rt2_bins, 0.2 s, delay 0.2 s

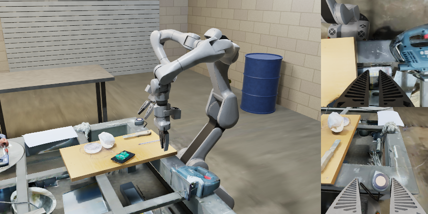R 416 -190 53, 64 10 -77, 16 -99 1, 87. L 476 381 95, -5 0 -100, -5 100 0, 25. Camera 984 1676 823, -33 -88 -34, -94 35 0

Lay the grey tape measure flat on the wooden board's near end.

0 128 128 128 128 128 128 65 128 128 128 128 128 128 199
